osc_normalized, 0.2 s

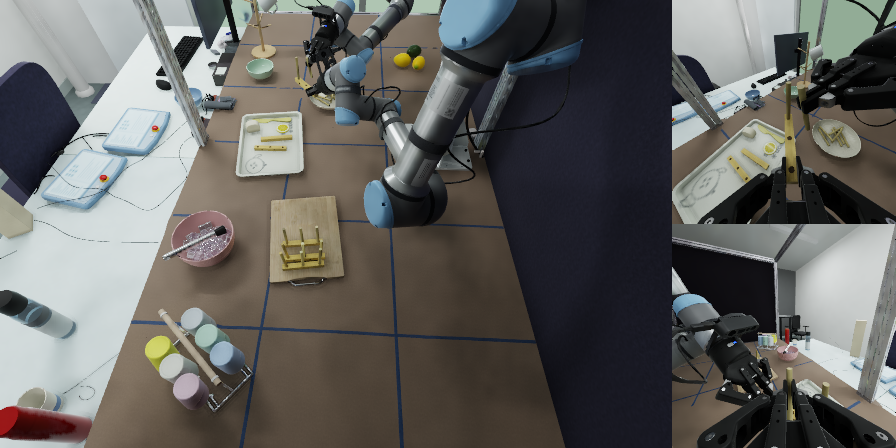R 510 -83 322, 41 87 -26, 90 -43 -1, 9. L 495 -24 245, 47 -60 -64, -79 -62 0, 18. Camera 357 1109 1015, 3 -57 -82, -100 -4 -1

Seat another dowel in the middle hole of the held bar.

[-0.004, -0.004, 0.001, 0.000, 0.000, 0.000, 1.00, 0.000, 0.000, 0.000, 0.000, 0.000, 0.000, 1.00]
